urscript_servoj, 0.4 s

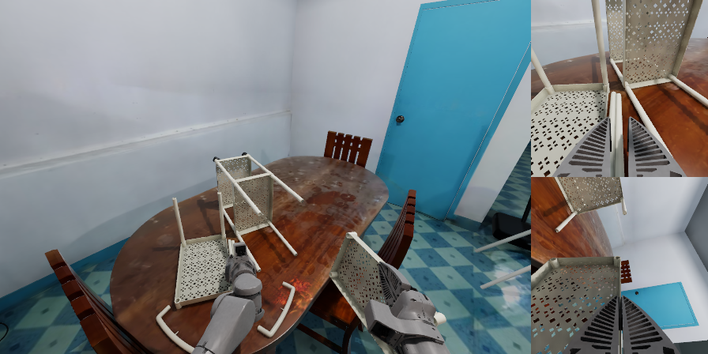R joints -92 -61 -21 -145 -23 -58 -38, 455 -309 248, 98 -16 -12, 8 -22 97, 2. L joints 48 -3 23 -87 -16 24 40, 663 128 61, 84 21 -50, 23 -97 -3, 28. Base. Camera 45 24 729, 89 -1 -45, 0 -100 1
servoj([-1.6029, -1.0674, -0.3703, -2.5275, -0.3977, -1.0051, -0.6685]) # right
rq_move(250) # right
servoj([0.8316, -0.0457, 0.3996, -1.5125, -0.2767, 0.4254, 0.7049]) # left
rq_move(196) # left
set_base([0.000, 0.000, 0.0000])

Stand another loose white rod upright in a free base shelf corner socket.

rq_move(255) # right
servoj([0.8298, -0.0624, 0.3934, -1.4918, -0.2848, 0.4061, 0.7114]) # left
rq_move(193) # left
set_base([0.000, 0.000, -0.0001])
